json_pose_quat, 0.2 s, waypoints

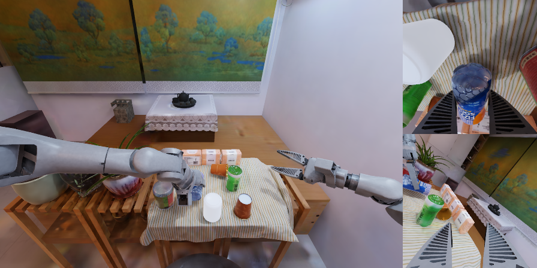R 449 -332 172, 68 71 -18, 66 -49 58, 74. L 399 40 67, 54 -19 -82, 11 98 -16, 69. Base. Camera -120 30 646, 86 -2 -51, -2 -100 1
{"right": {"position": [0.449, -0.332, 0.172], "rotation": [0.056, -0.582, -0.504, -0.636], "gripper": 0.074}, "left": {"position": [0.399, 0.040, 0.067], "rotation": [0.285, 0.028, 0.954, -0.093], "gripper": 0.069}, "base": [0.000, 0.000, 0.000]}

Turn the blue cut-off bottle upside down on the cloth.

{"right": {"rotation": [0.057, -0.581, -0.503, -0.637], "gripper": 0.075}, "left": {"position": [0.401, 0.039, 0.071], "rotation": [0.285, 0.022, 0.953, -0.096], "gripper": 0.065}}
